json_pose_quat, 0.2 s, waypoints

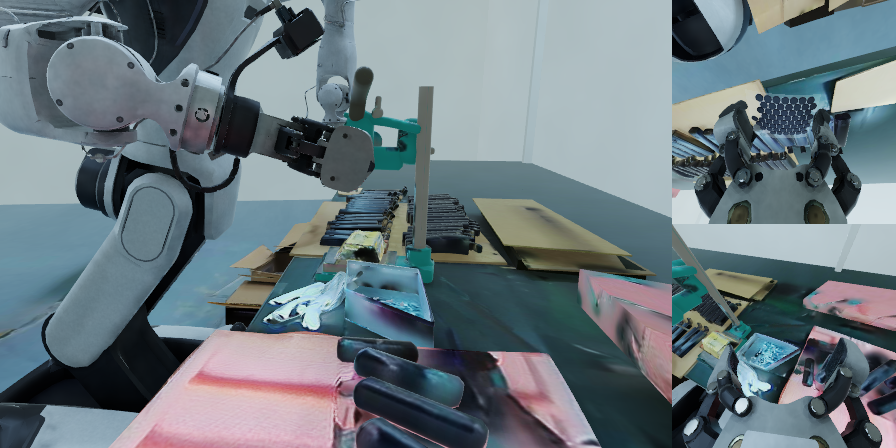R 352 -441 216, 88 38 -28, 39 -92 -1, 120. L 229 414 54, 0 -1 -100, 25 97 -1, 81. Camera 390 -927 268, -12 96 -25, 99 12 0
{"right": {"position": [0.352, -0.441, 0.216], "rotation": [0.124, -0.786, -0.156, -0.586], "gripper": 0.120}, "left": {"position": [0.229, 0.414, 0.054], "rotation": [0.000, -0.126, -0.992, 0.005], "gripper": 0.081}}

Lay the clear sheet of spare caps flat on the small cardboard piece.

{"left": {"position": [0.232, 0.452, 0.055], "rotation": [0.001, -0.096, -0.995, 0.001], "gripper": 0.065}}
